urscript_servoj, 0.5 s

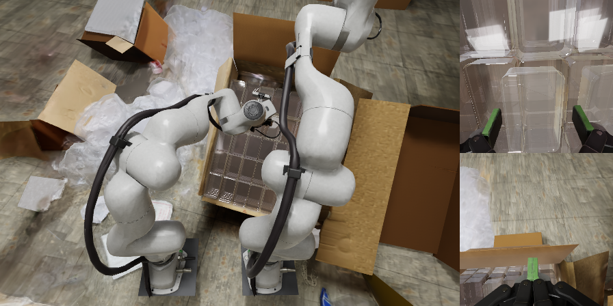R joints -11 -1 -7 -75 2 123 1, 654 -420 919, 73 -19 -66, -27 -96 -2, 0. L joints 5 14 -44 -116 47 152 -55, 567 -193 474, 55 -16 -82, -27 -96 0, 91. Camera -196 -41 1380, 54 -2 -84, 0 -100 2
servoj([-0.1898, -0.0101, -0.1200, -1.3084, 0.0399, 2.1464, 0.0099]) # right
rq_move(255) # right
servoj([0.0818, 0.2359, -0.7635, -2.0235, 0.8245, 2.6521, -0.9615]) # left
rq_move(0) # left

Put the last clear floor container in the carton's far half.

servoj([0.1614, -0.1699, -0.7287, -2.2026, 0.1234, 2.5972, -0.3592]) # left
rq_move(1) # left
